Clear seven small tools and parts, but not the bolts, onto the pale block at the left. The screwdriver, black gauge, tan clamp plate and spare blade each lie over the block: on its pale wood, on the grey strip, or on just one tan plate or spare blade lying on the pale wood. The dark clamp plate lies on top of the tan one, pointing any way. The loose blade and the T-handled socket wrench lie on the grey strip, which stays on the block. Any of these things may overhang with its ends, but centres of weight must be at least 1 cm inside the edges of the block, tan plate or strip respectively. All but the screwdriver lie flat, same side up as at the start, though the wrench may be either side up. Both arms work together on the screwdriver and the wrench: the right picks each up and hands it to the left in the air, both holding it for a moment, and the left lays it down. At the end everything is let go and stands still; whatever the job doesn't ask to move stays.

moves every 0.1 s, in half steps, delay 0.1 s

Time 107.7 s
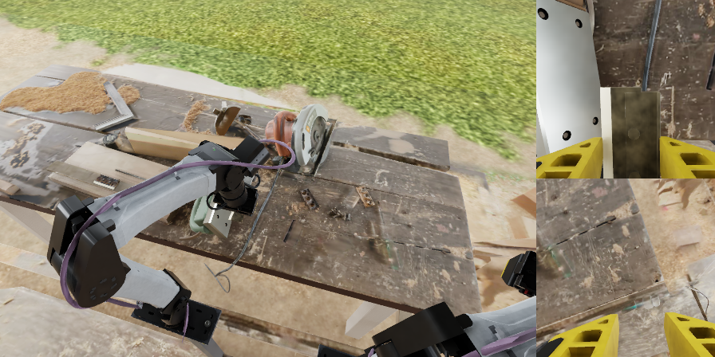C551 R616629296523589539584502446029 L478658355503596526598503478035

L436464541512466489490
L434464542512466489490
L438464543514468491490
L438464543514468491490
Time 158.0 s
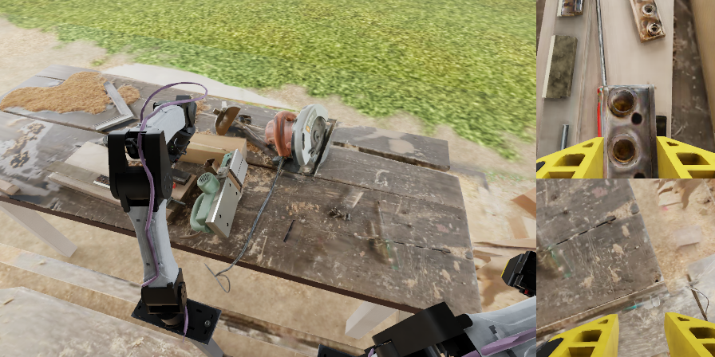C551 R616629296523589539584502446029 L412668401446583512525503597032

L447516528510490498490
L444520531510488498490
L445516531510488498490
L455504535512492499490
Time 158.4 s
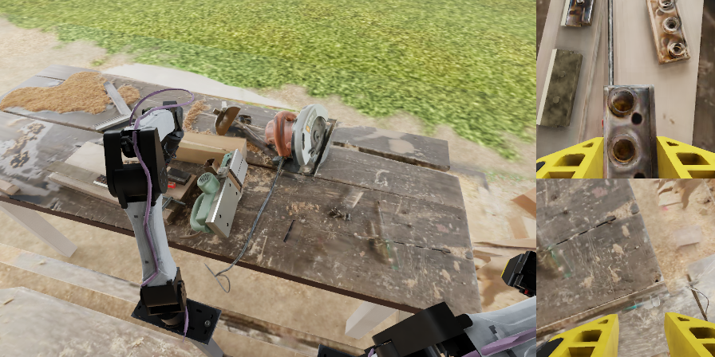C551 R616629296523589539584502446029 L401676400446584505516505599032

L465492537515494501490
L472488537515496501490
L475488534512496499490
L478488532512496499490
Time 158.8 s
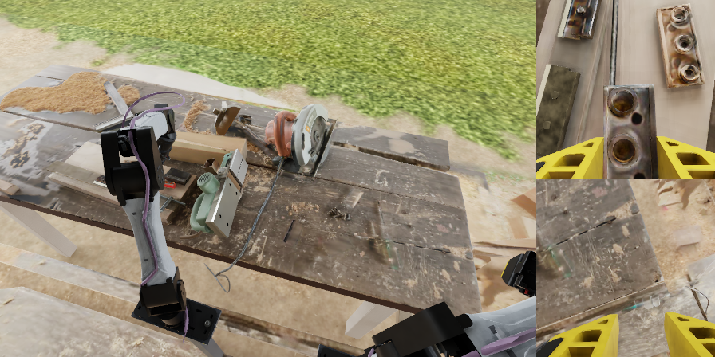C551 R616629296523589539584502446029 L396678402446584504513504599032

L482486529512498499490
L484486528512498499490
L484486528512498499490
L482488529511498502490
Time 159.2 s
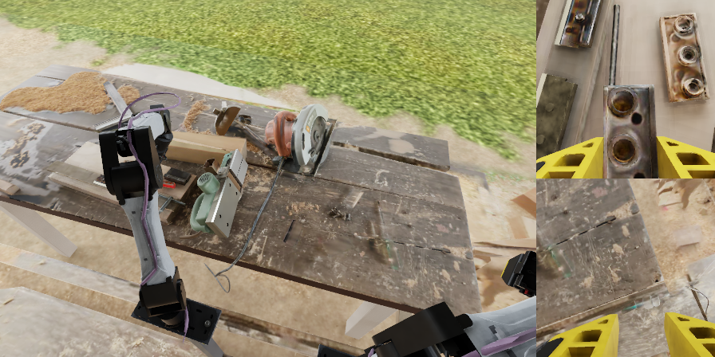C551 R616629296523589539584502446029 L394679402446584503511503599032

L486486528511498502490
L490480529511500502490
L494476528511500502490
L496474528511500502490
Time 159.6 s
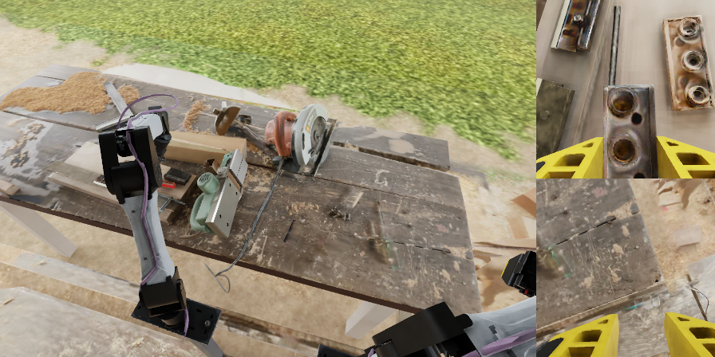C551 R616629296523589539584502446029 L392681402446584502510504599032

L496476526511500502490
L497478523510500500490
L498482517508500500490
L499490513
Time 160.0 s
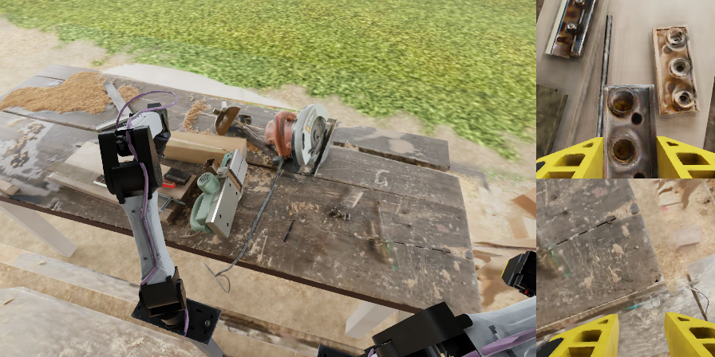C551 R616629296523589539584502446029 L392679405445584505510500600032

L499496506
L501498504
hold
hold
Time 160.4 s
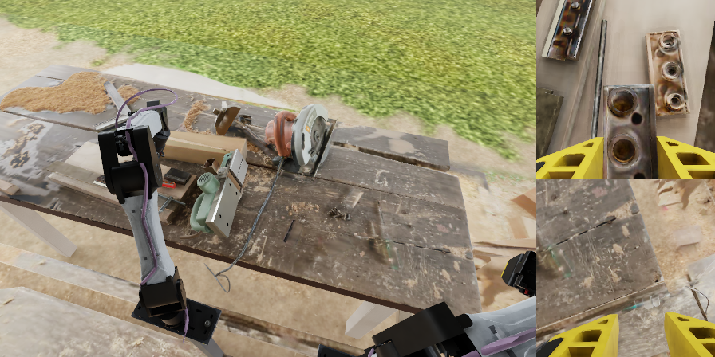C551 R616629296523589539584502446029 L392678406445584506510499600032

hold
L476500520500506500490
L453500537500510500490
L453502537500510500490
L454514531498512500490
L467522526496514501490
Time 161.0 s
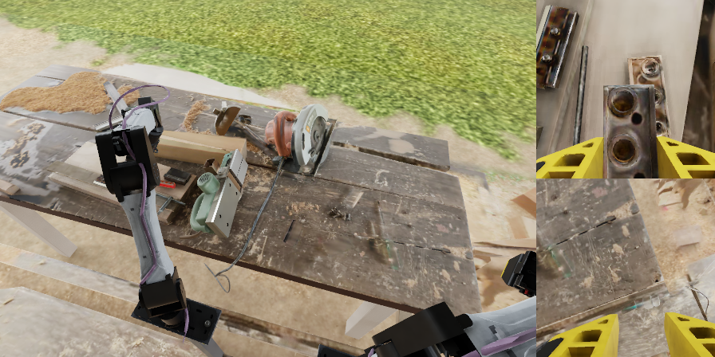C551 R616629296523589539584502446029 L384678411446583509512498599032

L470524529496514501490
L477518526498512500490
L482516519500510500490
L487516513500508500490
